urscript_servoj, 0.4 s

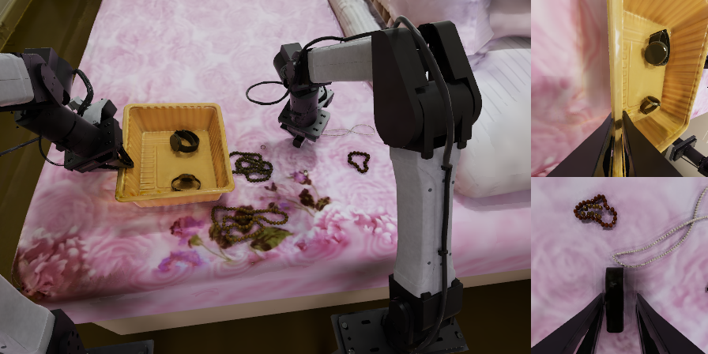R joints 14 126 91 -44 15 49, 454 -186 19, 24 -21 -95, -61 -79 2, 43. L joints 4 100 67 -47 23 -5, 346 206 79, 18 -39 -90, 7 -91 40, 11. Camera -69 21 561, 59 -14 -79, -14 -99 7
servoj([0.2382, 2.1976, 1.5914, -0.7680, 0.2678, 0.8619]) # right
rq_move(144) # right
servoj([0.0645, 1.7441, 1.1659, -0.8207, 0.4072, -0.0796]) # left
rq_move(226) # left

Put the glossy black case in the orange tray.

servoj([0.2427, 2.2169, 1.6162, -0.7658, 0.2712, 0.8662]) # right
rq_move(171) # right
rq_move(236) # left
